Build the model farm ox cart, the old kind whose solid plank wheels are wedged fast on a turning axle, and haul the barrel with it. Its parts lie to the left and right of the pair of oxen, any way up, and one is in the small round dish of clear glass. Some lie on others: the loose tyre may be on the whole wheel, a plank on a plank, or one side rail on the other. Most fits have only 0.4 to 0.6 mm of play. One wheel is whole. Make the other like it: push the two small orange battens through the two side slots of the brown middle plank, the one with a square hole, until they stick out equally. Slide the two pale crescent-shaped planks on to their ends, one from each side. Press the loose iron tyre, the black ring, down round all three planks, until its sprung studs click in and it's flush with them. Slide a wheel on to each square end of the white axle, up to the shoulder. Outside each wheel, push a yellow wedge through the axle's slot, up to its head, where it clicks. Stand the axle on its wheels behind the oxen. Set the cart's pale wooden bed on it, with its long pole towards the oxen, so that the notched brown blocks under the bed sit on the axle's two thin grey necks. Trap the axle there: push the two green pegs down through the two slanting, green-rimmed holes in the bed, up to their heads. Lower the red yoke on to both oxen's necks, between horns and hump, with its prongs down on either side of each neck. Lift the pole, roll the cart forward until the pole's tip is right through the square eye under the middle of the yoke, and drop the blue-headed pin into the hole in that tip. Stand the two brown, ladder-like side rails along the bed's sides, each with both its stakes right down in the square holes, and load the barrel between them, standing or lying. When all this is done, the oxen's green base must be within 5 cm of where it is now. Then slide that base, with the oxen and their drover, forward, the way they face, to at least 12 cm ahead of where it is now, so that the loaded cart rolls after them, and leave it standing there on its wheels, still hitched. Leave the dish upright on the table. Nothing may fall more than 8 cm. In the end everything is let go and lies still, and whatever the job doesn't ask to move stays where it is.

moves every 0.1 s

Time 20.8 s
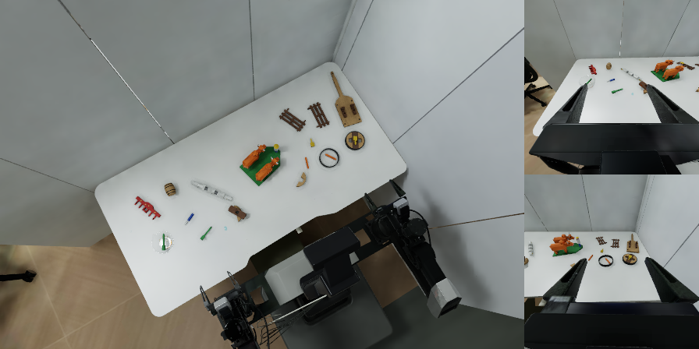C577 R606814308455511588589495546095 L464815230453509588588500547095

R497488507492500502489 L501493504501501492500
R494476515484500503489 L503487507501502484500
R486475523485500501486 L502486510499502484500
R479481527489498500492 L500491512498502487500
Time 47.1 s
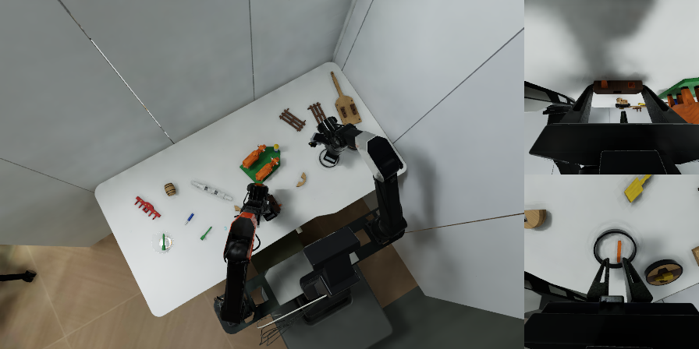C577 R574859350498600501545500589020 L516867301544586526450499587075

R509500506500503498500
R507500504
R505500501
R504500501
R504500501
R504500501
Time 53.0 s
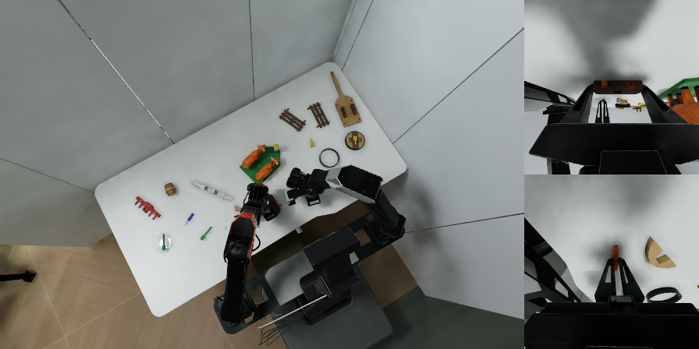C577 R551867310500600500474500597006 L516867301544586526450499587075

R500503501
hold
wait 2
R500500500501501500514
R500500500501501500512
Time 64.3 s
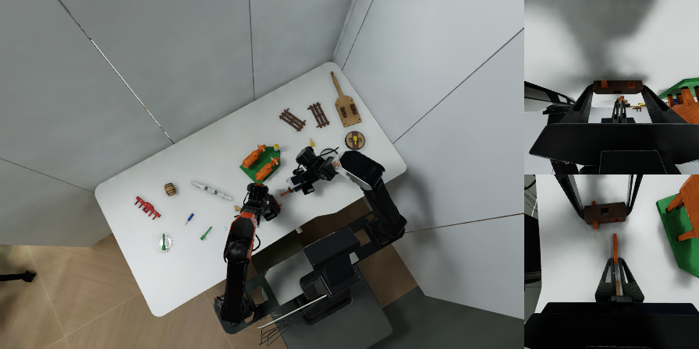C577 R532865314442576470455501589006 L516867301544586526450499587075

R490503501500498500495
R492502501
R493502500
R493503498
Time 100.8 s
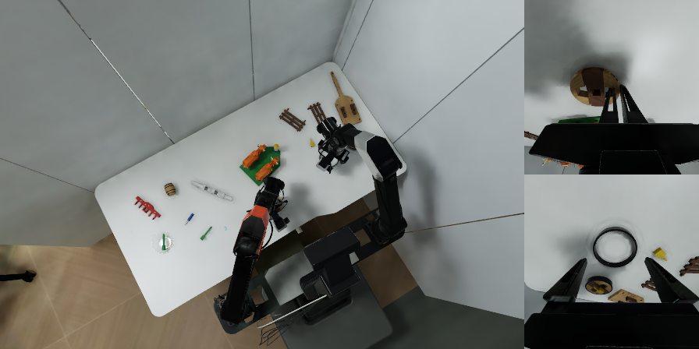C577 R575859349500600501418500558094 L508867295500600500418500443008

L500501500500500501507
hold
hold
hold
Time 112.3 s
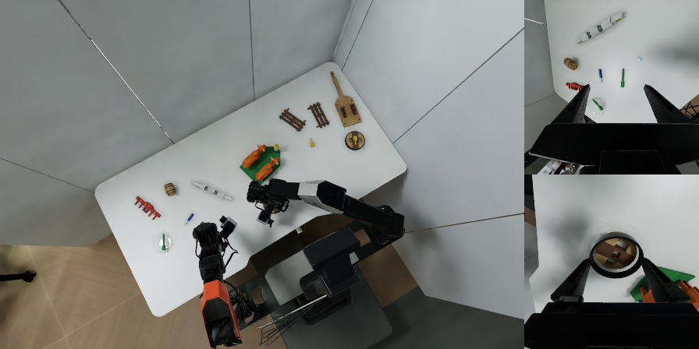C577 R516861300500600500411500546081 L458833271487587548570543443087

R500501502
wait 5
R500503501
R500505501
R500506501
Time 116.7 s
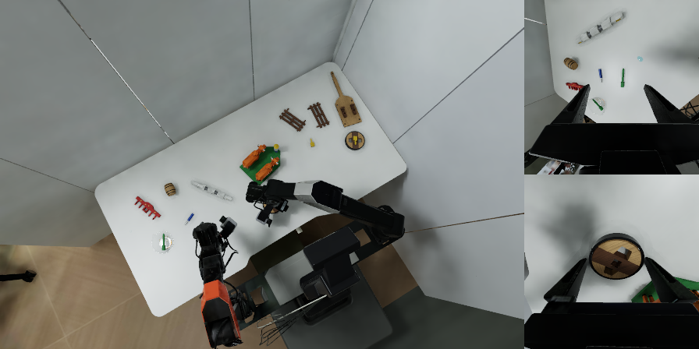C577 R515868301501600500412501547093 L458833271487587548570543443087

R499497501
R500497501
R500498500
R499484499 L499505509496507503495
R500469497500499500500 L499511518493513506495
R498474496501492501493 L498515524491515507492
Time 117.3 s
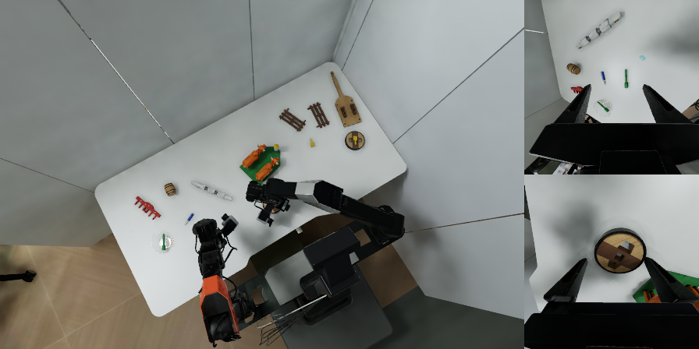C577 R516863301503600500411503546092 L457834274487588546560544434082

R495483498502485503493 L499519523490515506494
R498493496502482503488 L499520522490515506492
R499497496503482502491 L499520522489515506494
R500497496503482501488 L499520522489515505492
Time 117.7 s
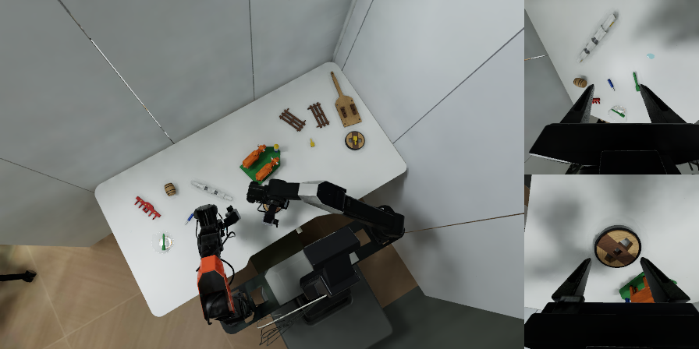C577 R516861301501600504403500522078 L457839283487592538540540418072

R499495496503482502492 L499520523490516505494
R499495497503482502488 L498521523490515505492
R500496496503482502491 L499521523489515505494
R499497496503482502487 L499521522489515505492
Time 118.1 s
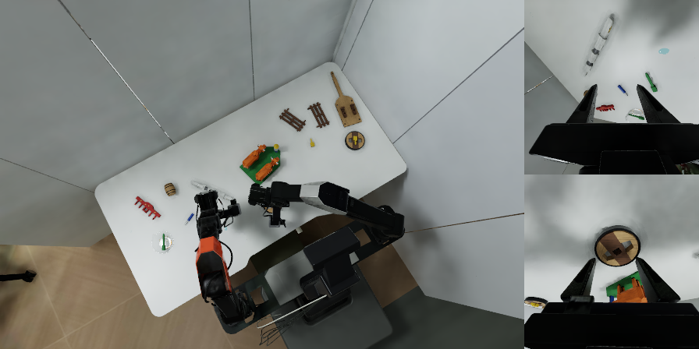C577 R516860301497600508400497496062 L455844292487595530518532407062

R500497496503482501491 L499521522490516505494
R499497496503483501488 L499521522490516504491
R499497496503483501492 L499521523489515504494
R499497496503482501488 L498522523489515504492
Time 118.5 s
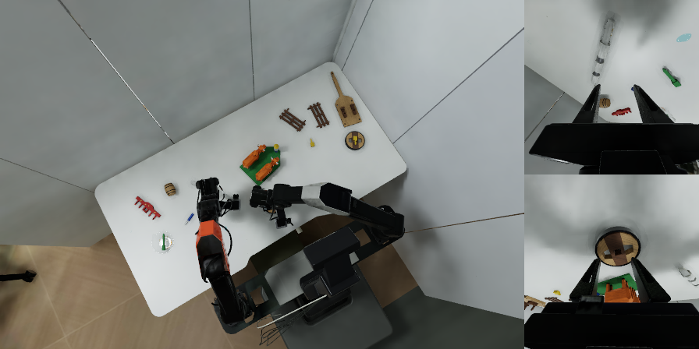C577 R516860301495599511404498474049 L455848299486597522497522402053

R500497496504482501491 L499523523490516504494
R500497496502490500495 L500518513493509502500
R500497496502491500491 L500516511494508501494
R499497497503488501492 L499514512493510502494
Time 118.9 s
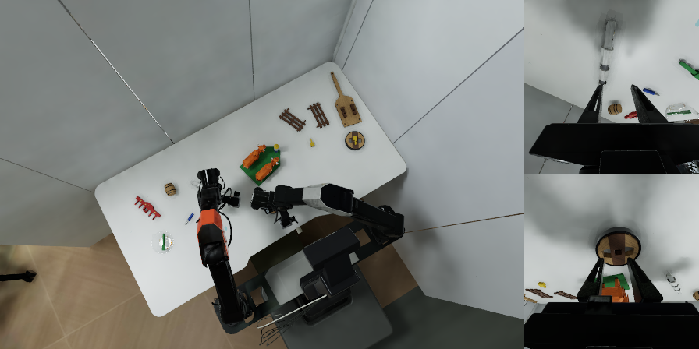C577 R516860301492599514411500454035 L454853306485598514478511403043

R499497496502489501500 L499512516494509502500
R499497496501494501500 L501512509495506501500
R499497497 L501512507496505501494
R499497497 L500510506496506501495
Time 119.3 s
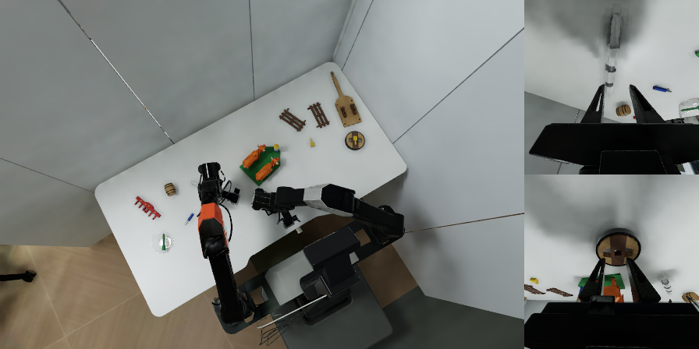C577 R516860301491599515415500448033 L454855310485598511469506405038

R498497497 L500509508497505501500
R499498498 L500509506496505501500
R499497497 L500509506496505501500
R499498498 L500510507496505501500
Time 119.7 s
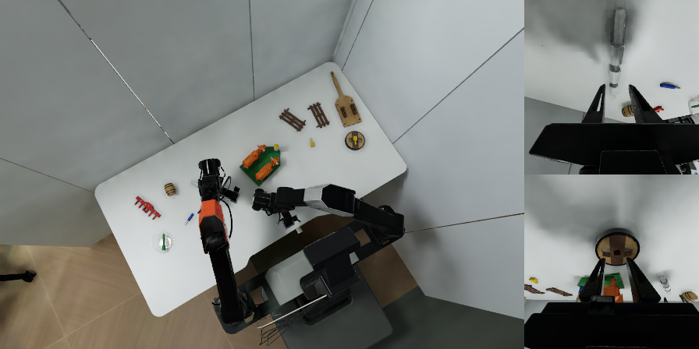C577 R516860300491598515415500448033 L453857312484598508464502407037

L500509505497504500500
L501508502
L501505500
L500503500
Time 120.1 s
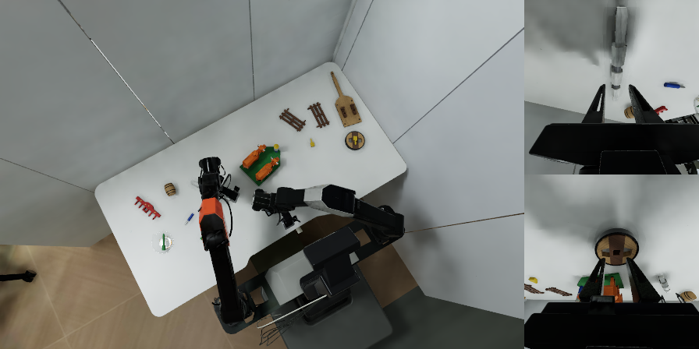C577 R516859300491598515415500447033 L453858313484599507461500408037

L500502500
L501503500
L501503500
hold
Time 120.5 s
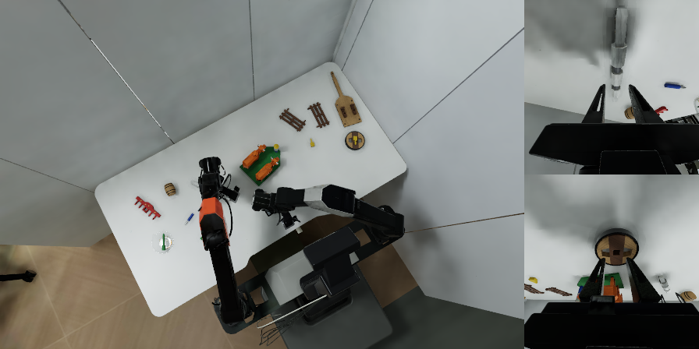C577 R516859300491598515415500447033 L453859313484599506461500408037

hold
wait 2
L498506500
L496512500
L495514500
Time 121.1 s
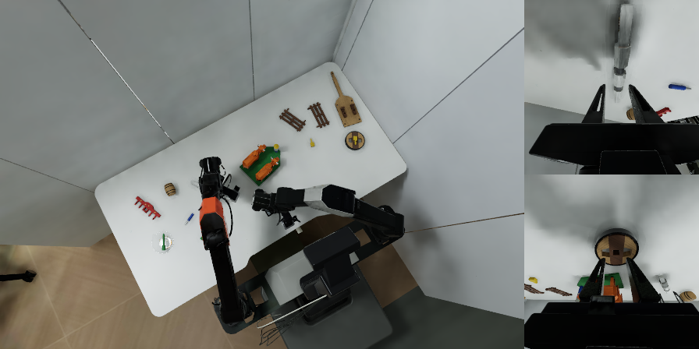C577 R516859300491598515415500447033 L453861314484598508460501408037

L496514498
L496511498500499501500
L497507499
L497505499
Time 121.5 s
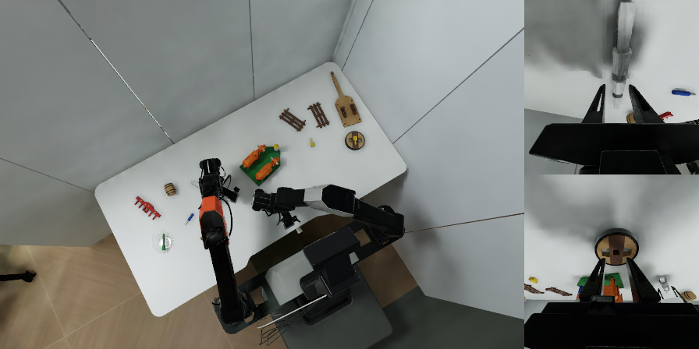C577 R516859300491598515415500447033 L452864314484598507460500408037

L497506500
L497508500
L497508499
L497505499499499500463
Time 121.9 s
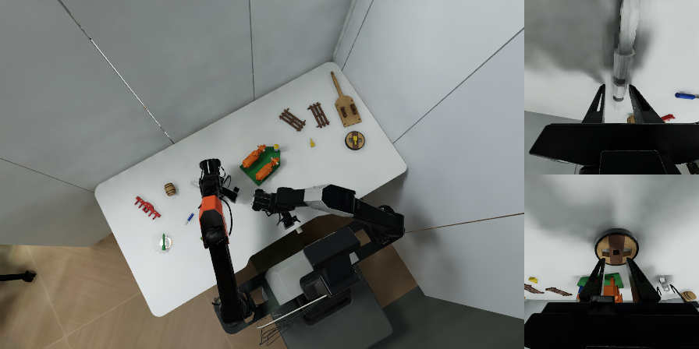C577 R516859300490598515415500447033 L452867314484598508460501408029

L498502499500499500463
L498501499500499500478
L498501499500500500481
L498500499500500500481
L498500499500499500481
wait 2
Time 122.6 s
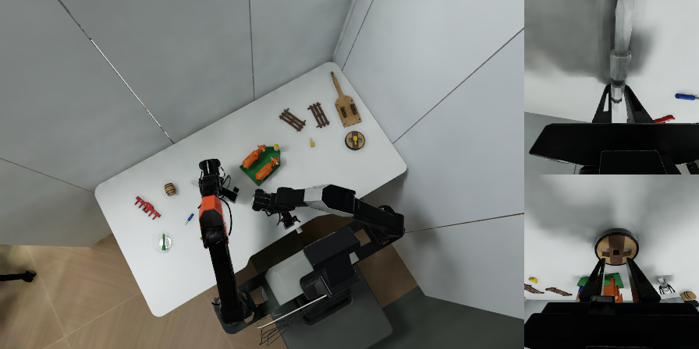C577 R516859300490598515415500447033 L452867314484598508460501408020

hold
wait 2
R499507502
R498512503
R499514504
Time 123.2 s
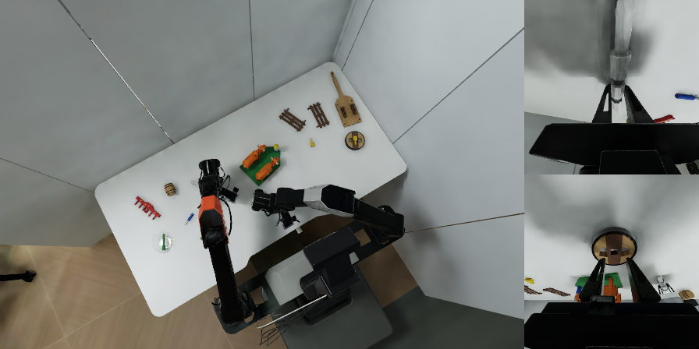C577 R514861300489598515415498447033 L452867314484598508461501408020

R501514503
R501512503500501498500
R501507503
R501507503
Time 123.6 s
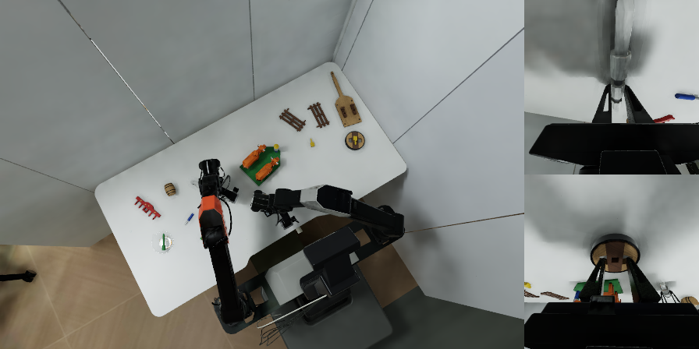C577 R515865300491598515416500447033 L452867314484598508461501408020

R500507504
R500508504
R501509504
R501506503500500499467
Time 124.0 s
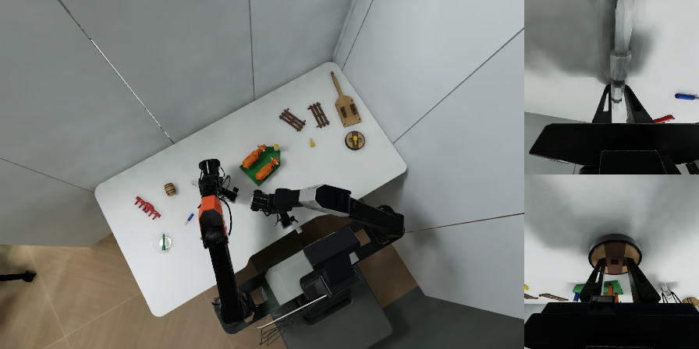C577 R514866301490598515415500447029 L452867314484598508461501408020

R501503502499500499467
R501502502499500500475
R501503502500501500475
R501502502500501500475
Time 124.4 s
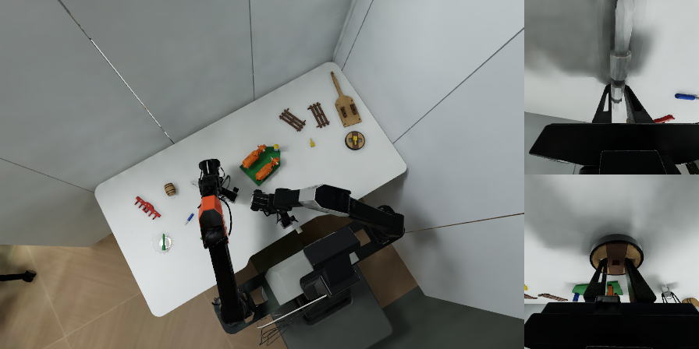C577 R514867301490598515416500446025 L452867314484598508461501408020

R501502502
R501502502
R501502502
R501502502
R501502501
R501502500
R501502500
R501501500
R501488499
R500474498
R500463498502503506490 L502487501
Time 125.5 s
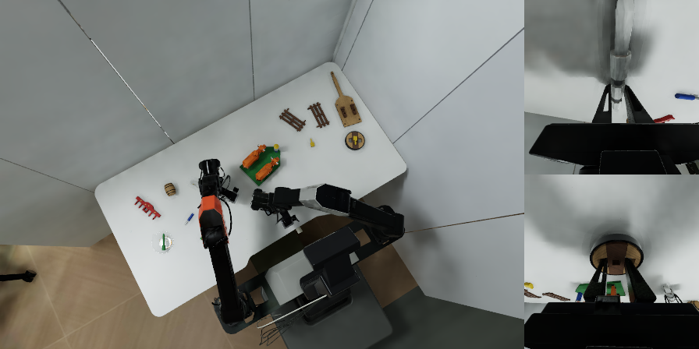C577 R516864301492599515415501448025 L452867314484598506461500408020

R496457499505506514490 L503474501
R500455499505507517490 L516468500503499494490
R502459495504507517490 L528465500507497488490
R503461495504507517490 L537465497507497485490
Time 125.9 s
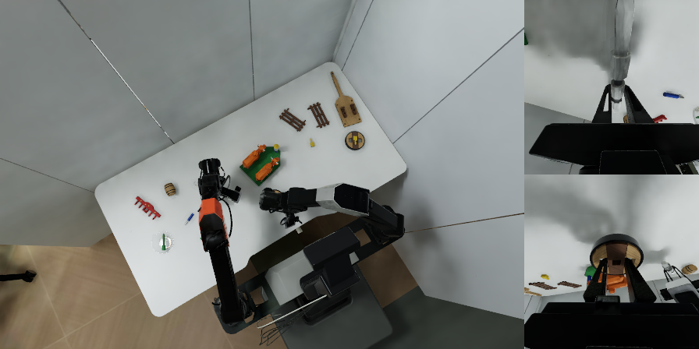C577 R516851303477595522410488458025 L456860313492599507465504407020

R503461495504507518490 L540465495507497484490
R503460496503507518490 L542466494506497483490
R503460496503507518490 L542466493505497483490
R503460496502508519490 L542466493505497483490
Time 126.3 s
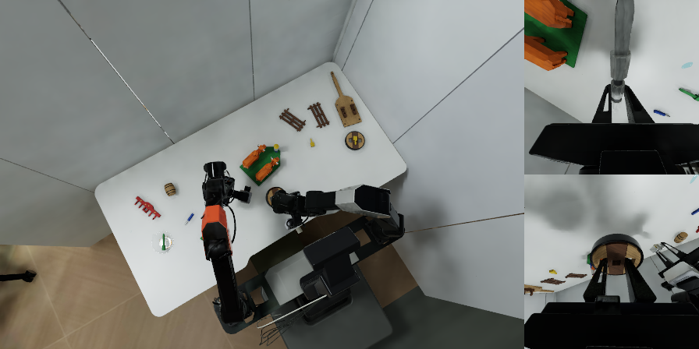C577 R518837303457584532411466470025 L474848309518597513475518405020

R503461495501507519490 L542466492504498483490
R503461496500507519490 L542466492503498483490
R503461496500507519490 L542467492502499483490
R503461496500507519490 L542468491501500482490
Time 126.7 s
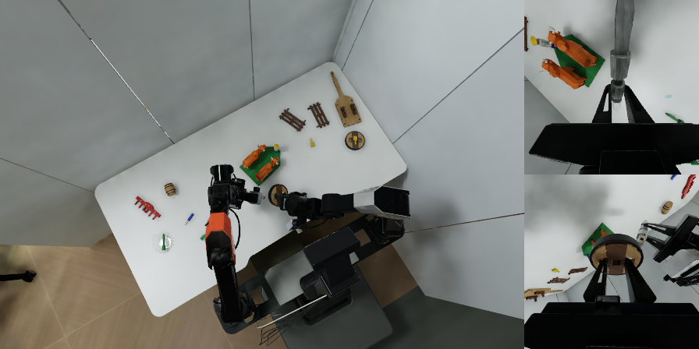C577 R519824303442572539419445480025 L490837306542590516485524404020

R503462496499506519490 L542468491501500482490
R502469496499504514490 L526479495501501490490
R502478496499502510490 L511489498502501497490
R500484496499501507490 L504495500
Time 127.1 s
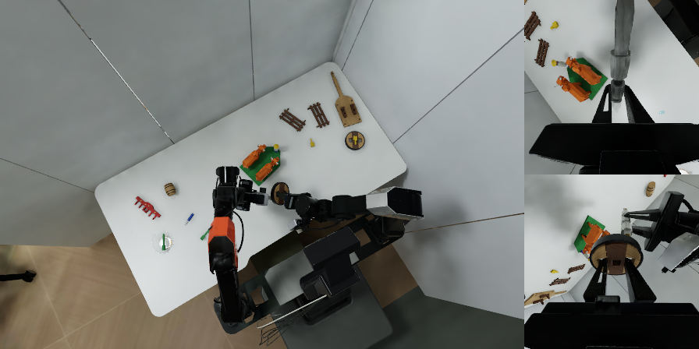C577 R520815303434563542427433486025 L498832304552584516488525404020

R500486496499501506490 L502496501
R499485496500501507490 L502496501
R500485496500501507490 L502496501
R500485496499501506490 L501497500
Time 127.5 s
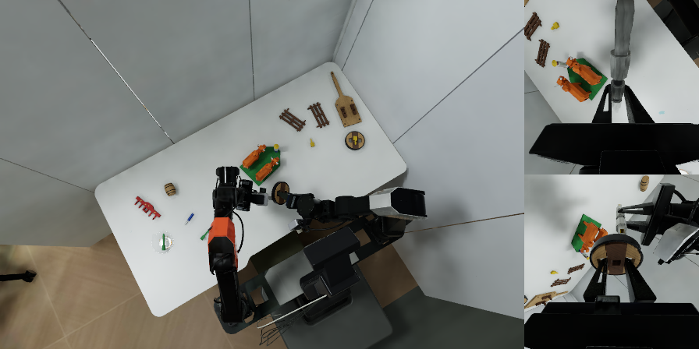C577 R520813303432559543431429488025 L498832303552584516488525404020

R500487496500501505490 L501498500
R499490497500500503490
R499493496
R499494497
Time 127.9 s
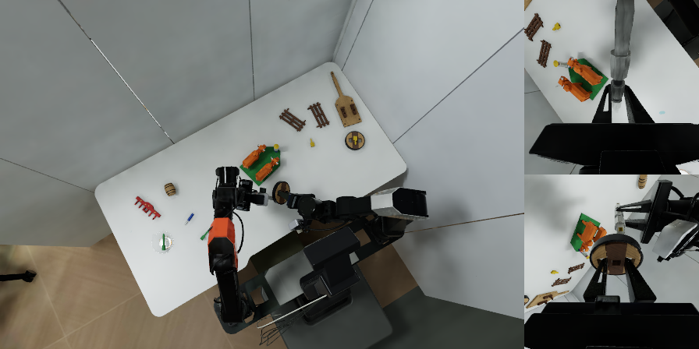C577 R521812303431558544432427490025 L498831304552584516488526404020

R499494497
R499494497
R499494497
R499495498
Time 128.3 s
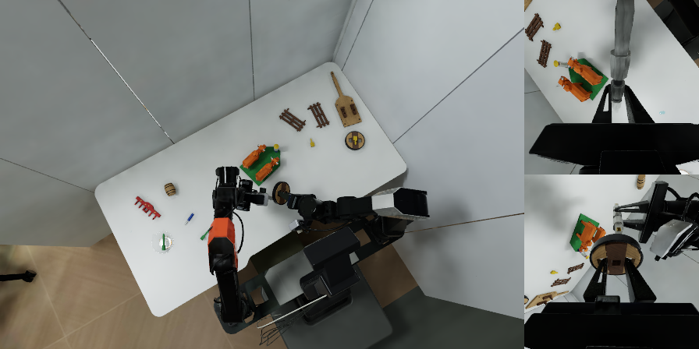C577 R521810302430557544433427489025 L498831304552584516488526404020

R499497499
hold
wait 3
R497502495
R495504491
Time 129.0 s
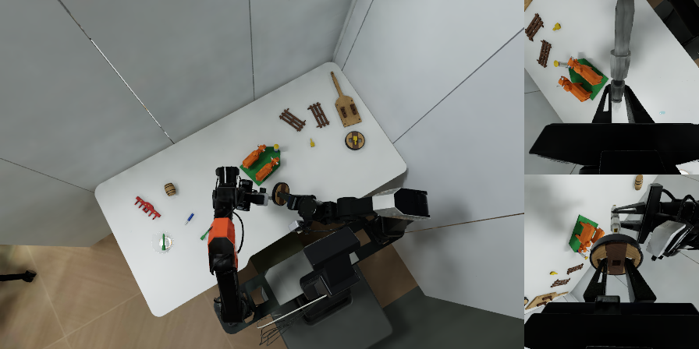C577 R520810301430557543434426490025 L498831304552584517488526404020

R494506490
R494506492
R495504494
R495504496
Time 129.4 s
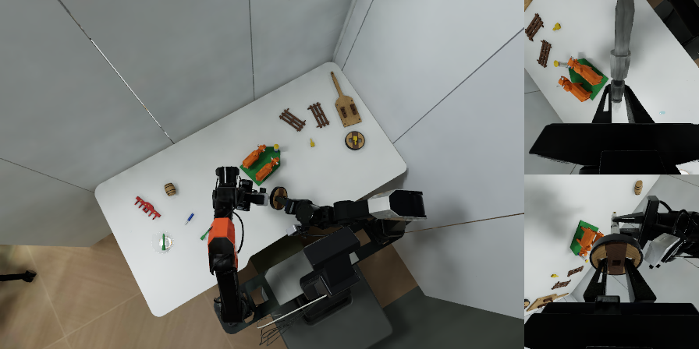C577 R518812298430557543433426489025 L498831304552584517488526404020

R494505498
R493505498
R495504499
R497502500
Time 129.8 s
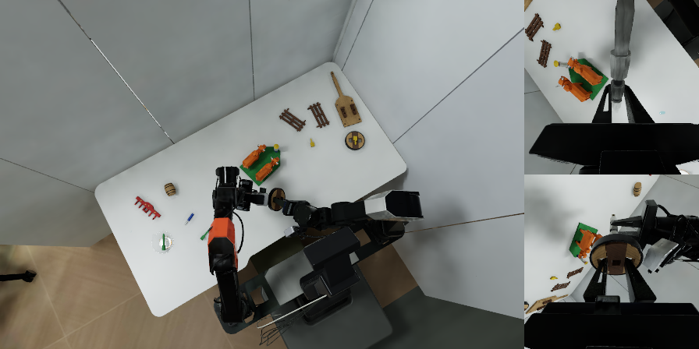C577 R517813297430557543434426489025 L498831304552584517488526404020

hold
hold
hold
hold
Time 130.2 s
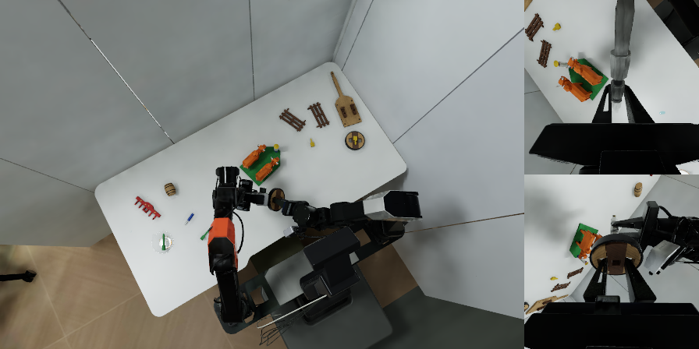C577 R516813297430557543433426489025 L498831304552584517488526404020

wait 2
R499502502500500499490
R498504504
R498504503
R498504503
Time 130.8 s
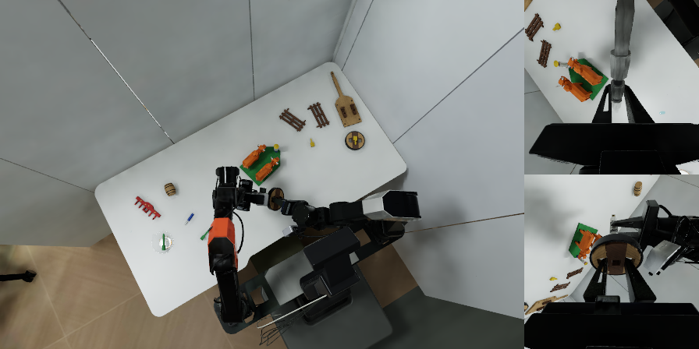C577 R516814298430557543434426489025 L498831304552584517488526404020

R497504502
R497504503
R496504503
R494504503
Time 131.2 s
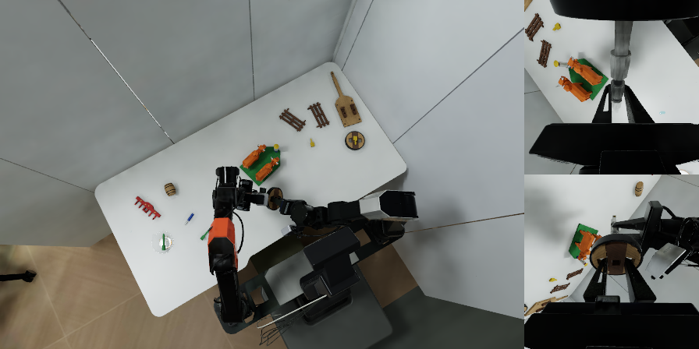C577 R515815298430557543433426489025 L498831304552584517488526404020

R494504502
R494503503
R495504503
R495504502
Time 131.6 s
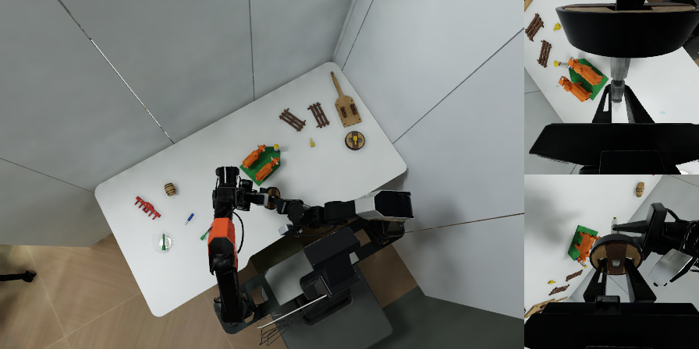C577 R512817299430557543433427489025 L498831304552584517488526404020

R495504502
R494505503
R495504503
R494503503
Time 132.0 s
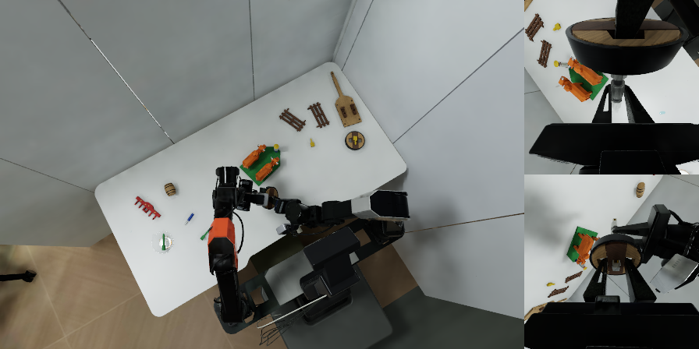C577 R510819300430557543433427489026 L498831304552584517488526404020

R494504502
R495504502
R497502502
R499500501
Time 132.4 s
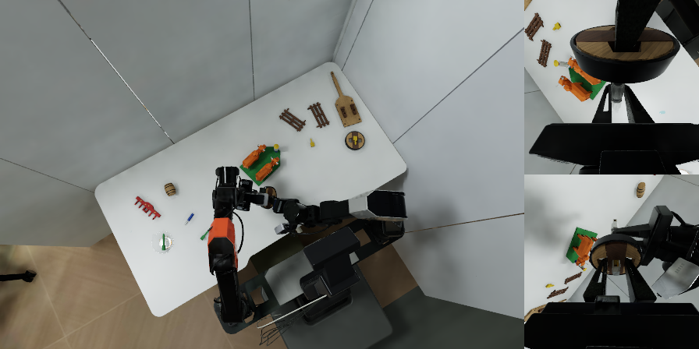C577 R509820300430557543433427489026 L498831304552584517488526404020

hold
hold
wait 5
R499500501500500500514
R499500501500500500509
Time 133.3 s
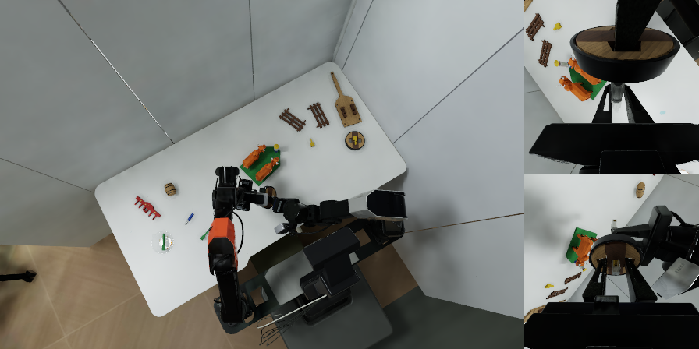C577 R509819300430557543433426489030 L498831304553583517489527404020

R500500500500500500506
R501501499
hold
hold
R510493492
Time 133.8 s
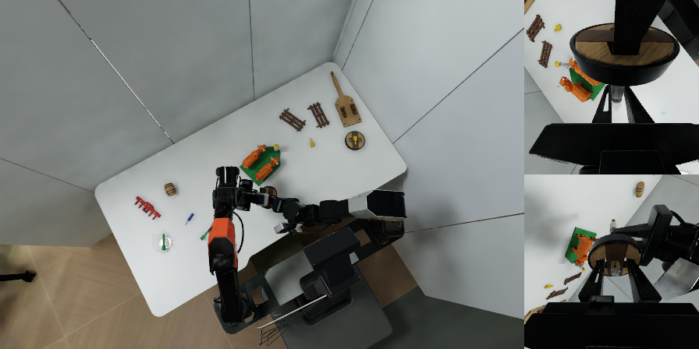C577 R509819300430557543433426489034 L498831304553583517488527404020

R520486486
R528482491497503499500
R532485500494506499500
R531493512491510499500
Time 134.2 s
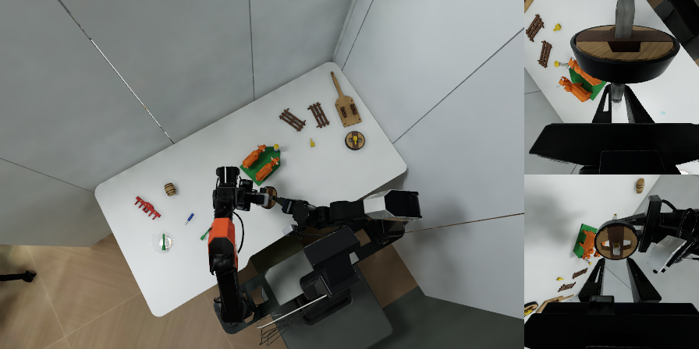C577 R518813299432559543434425499034 L498831304553583517488527404020

R529498518488513499500
R530502524489513498500
R531502526490512498500
R525501521493510499500
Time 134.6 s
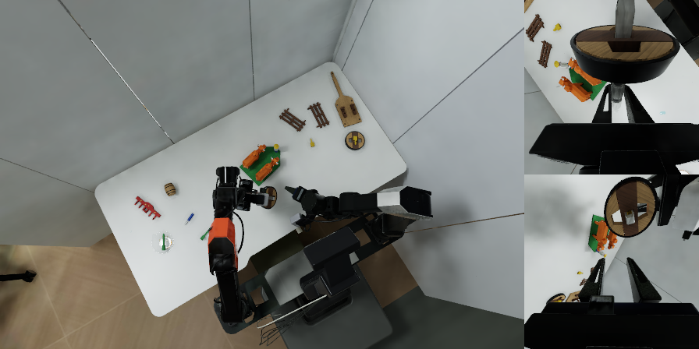C577 R528813307439566544435427521034 L498831304553583517488527404020

R522501518492512499500
R521503516489514498500
R521502518489516498500
R520500518490516500500
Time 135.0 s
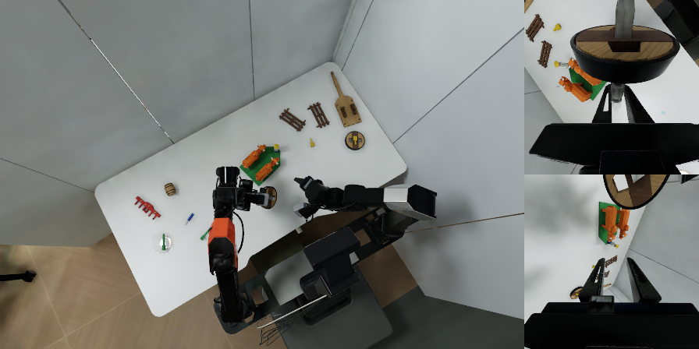C577 R535814312448573545440431541034 L498831304553583517488527404020

R521500518490516500500
R522500519490517499500
R522500519491517499500
R522501519491517500500
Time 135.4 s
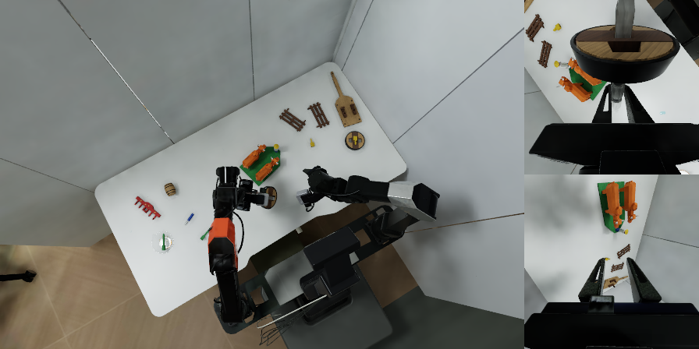C577 R544814320459579545455439565034 L498831304553583517488527404020

R522501519491517500500
R522501519491517500500
R522501518491518500500
R522501518492518499500
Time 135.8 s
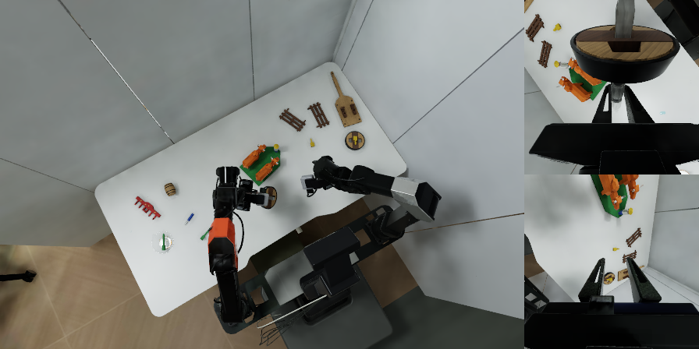C577 R552814327468584544474448581034 L498831304553583517488527404020

R514500511495510499500
R512501509495509500500
R514502509495511500500
R514502511495511499500
